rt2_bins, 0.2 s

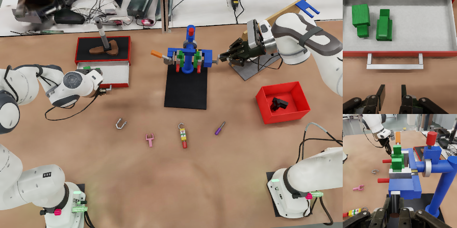R 494 -232 359, 11 83 -55, 99 -13 0, 18. L 508 383 79, 34 -2 -94, -3 -100 1, 30. Camera -164 24 1267, 41 -2 -91, -6 -100 -1

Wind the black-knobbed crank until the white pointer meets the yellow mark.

0 134 128 127 128 128 128 254 128 128 128 128 128 128 169
